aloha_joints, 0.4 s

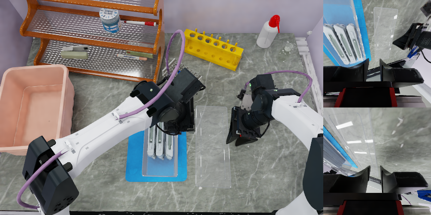R joints 6 103 64 -49 -19 11, 275 -212 37, 1 34 -94, -9 -94 -34, 31. L joints -49 113 100 -54 2 -48, 271 -51 138, 24 -33 -91, -5 -94 33, 34. Camera 14 -5 845, 42 3 -91, 2 -100 -3
[-0.858, 1.969, 1.750, -0.946, 0.030, -0.833, 0.39, 0.099, 1.803, 1.116, -0.847, -0.336, 0.191, 0.35]

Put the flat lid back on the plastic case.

[-0.923, 2.139, 1.693, -0.694, 0.015, -0.907, 0.39, 0.099, 1.844, 1.080, -0.766, -0.407, 0.142, 0.36]
